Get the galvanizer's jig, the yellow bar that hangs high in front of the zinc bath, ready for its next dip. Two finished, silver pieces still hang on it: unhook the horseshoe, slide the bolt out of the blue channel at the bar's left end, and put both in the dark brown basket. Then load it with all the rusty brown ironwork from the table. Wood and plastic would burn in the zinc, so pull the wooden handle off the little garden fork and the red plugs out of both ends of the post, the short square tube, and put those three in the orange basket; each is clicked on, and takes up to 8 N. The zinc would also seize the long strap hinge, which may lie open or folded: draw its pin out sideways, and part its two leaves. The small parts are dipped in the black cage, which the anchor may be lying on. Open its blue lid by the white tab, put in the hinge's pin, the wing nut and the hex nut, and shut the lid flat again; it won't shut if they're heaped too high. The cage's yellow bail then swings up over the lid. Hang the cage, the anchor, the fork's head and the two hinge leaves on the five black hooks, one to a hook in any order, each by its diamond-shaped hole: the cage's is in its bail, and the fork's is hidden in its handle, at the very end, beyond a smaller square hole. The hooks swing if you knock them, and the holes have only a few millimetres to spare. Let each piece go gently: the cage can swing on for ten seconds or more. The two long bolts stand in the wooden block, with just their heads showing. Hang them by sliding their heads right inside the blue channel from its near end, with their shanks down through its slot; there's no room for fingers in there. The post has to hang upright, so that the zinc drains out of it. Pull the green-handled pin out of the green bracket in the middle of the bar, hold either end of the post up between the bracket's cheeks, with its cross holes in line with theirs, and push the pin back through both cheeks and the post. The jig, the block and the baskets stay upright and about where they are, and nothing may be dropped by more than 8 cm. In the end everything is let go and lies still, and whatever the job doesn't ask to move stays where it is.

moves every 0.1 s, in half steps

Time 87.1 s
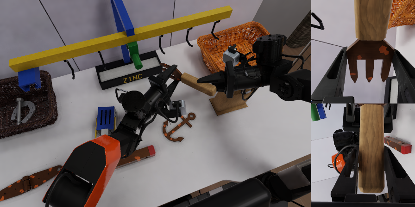C563 R531618322403526499526596492030 L519623338562494578525596487056

R501496492 L459516527495486502490
R501496492 L457516528495486502490
R504494489 L454520529495486502490
R508492486 L451522532495486502490
R510490485 L448524535495486502490
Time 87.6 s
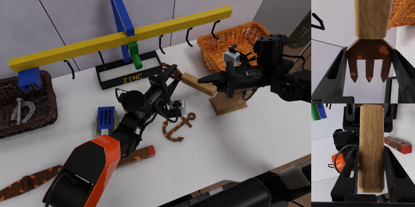C563 R531617322403526499526596492030 L519622338562494578525596487056

R511492483 L442526538495484502490
R505498491 L465520523497492503490
L487510510
R501506503 L494500504
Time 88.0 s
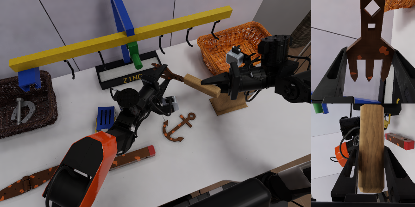C563 R533615320403524497524597493030 L512629343557500582524596484056

R501508503 L494492504
R501508503 L494490504
R499506502 L494490504
R499504502 L493492502
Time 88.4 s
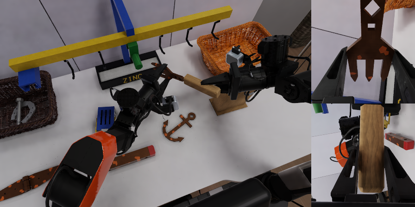C563 R533615320403524497524597493030 L512628344556499583524596485056

L496496500
L497496501
hold
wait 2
R517506522508502486490 L495492492495490485490
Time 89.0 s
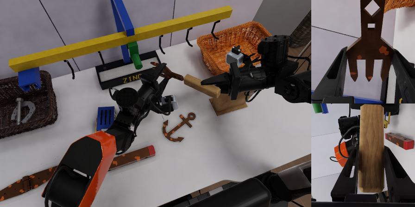C563 R533616320403526497526596494030 L511627344555498584526595486056

R533510543514504469490 L490486481491480473490
R549508568517508455490 L491478469489470461490
R557510580522510449490 L501472460488468454490
R561514586521510446490 L503468454487468452490
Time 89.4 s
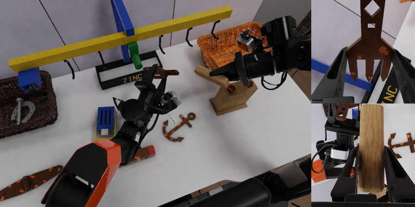C563 R543618331417555508555583507030 L506624340532493595555583488056

R559518585522510444490 L498466454487468452490
R559520585524508445490 L498466454488466453490
R558520583524508445490 L498466456488466453490
R559520581524508445490 L500470457487468452490
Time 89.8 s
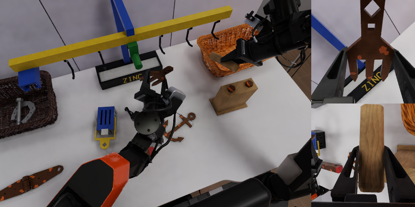C563 R556621347446580526584552515030 L502619333503496600581558500056

R557520580524506445490 L500468457487468452490
R555520579524506445490 L499462459487466450490
R553522579524504445490 L497460458489466451490
R547522572522504449490 L497460458488468453490
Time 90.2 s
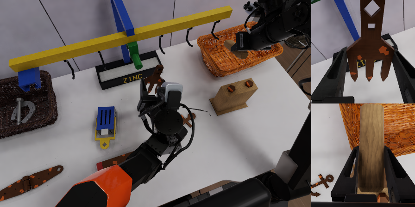C563 R569625362482589543598512516030 L499615326477510597594527519056

R545520567521504452490 L496462460488468454490
R531522553516502465490 L500466472490476464490
R520522542511502476490 L505470482493482474490
R509548531501500486490 L515486506498492484490
